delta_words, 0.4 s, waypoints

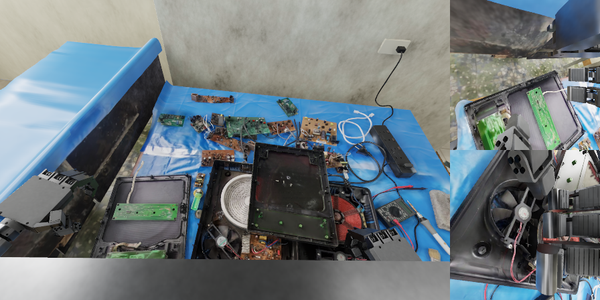R 355 661 141, -33 93 15, -26 6 -96, 0, tips -61 -84 119, -58 -90 113, -31 -92 92, -6 -90 64. L -412 564 240, 1 100 -5, -18 5 98, 77, tips -58 69 138, -74 156 130, -52 182 130, -11 105 32. Base. Camera 779, -1 78 62, 100 1 0

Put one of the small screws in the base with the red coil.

R right 14 down 1 near 19 tipaway 0t500500500i500500500m500500500r500500500 L right 0 tipaway 0 open 1t500500500i500499500m500500500r500500500 B500500500
